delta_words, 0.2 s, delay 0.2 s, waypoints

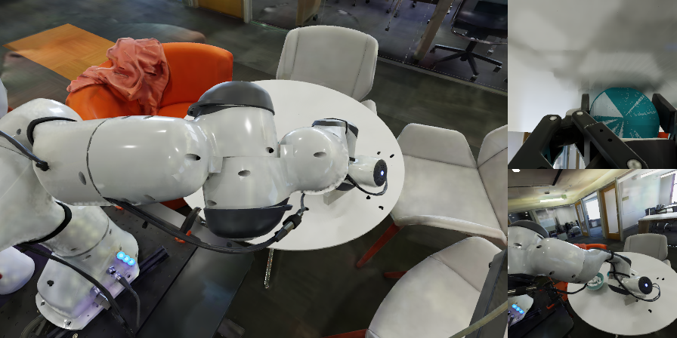R 174 741 640, -42 66 62, -82 1 -57, 65. Camera 756, 0 76 65, 100 0 0

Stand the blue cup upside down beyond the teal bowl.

R left 10 down 2 away 16 tipnear 1 close 1
